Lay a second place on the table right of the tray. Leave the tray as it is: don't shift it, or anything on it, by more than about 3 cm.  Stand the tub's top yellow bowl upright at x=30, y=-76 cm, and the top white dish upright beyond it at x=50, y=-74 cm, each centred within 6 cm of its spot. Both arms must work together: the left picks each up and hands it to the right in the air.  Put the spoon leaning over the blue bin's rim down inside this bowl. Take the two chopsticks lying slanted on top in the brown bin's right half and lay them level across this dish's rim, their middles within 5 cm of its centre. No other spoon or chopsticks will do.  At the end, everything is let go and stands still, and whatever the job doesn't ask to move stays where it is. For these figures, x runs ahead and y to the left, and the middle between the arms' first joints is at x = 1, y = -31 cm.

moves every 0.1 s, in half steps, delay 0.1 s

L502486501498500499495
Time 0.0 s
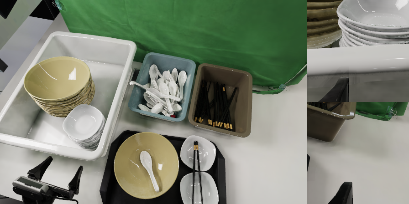C562 R579654243531526591593472476100 L435658279525525594597502474100

L502474501496502499495
L508444506483500496479
L513420511471500493481
L516430523445494487462
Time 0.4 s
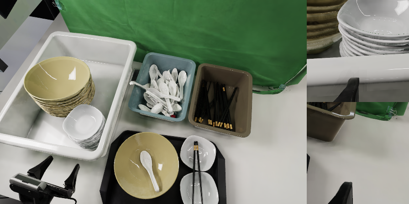C562 R579654243531526591593472476100 L435653280525530592597500474082

L518454530423488482469
L507488537412474471461
L496508540413464465475
L484516543418458455482
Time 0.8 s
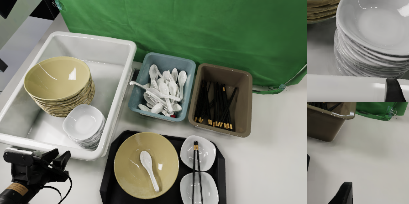C562 R579654243531526591593472476100 L436644286522563575598483486030

L481516546425454447492
L474510552435454438500
L471506557441456432500
L470502553452460434500
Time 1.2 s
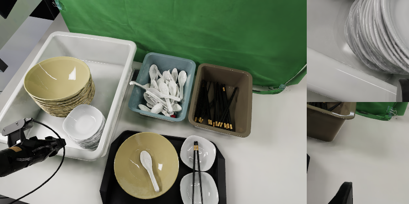C562 R579654243531526591593472476100 L430646297526583549587458526018

L473498548464466439500
L490506535477480456500
L507512527484492471500
L514508515492500484500
